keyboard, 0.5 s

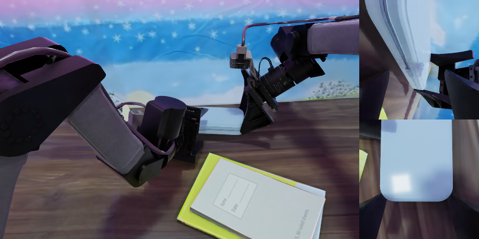R 150 498 565, -77 64 -4, 12 21 97, 85. L 43 489 528, 30 39 87, 11 -92 37, 78. Camera 532, 0 66 75, 100 0 0

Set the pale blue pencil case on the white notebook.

R> a1 r1 w2 i1 j1 x7 L> d6 f2 w27 z2
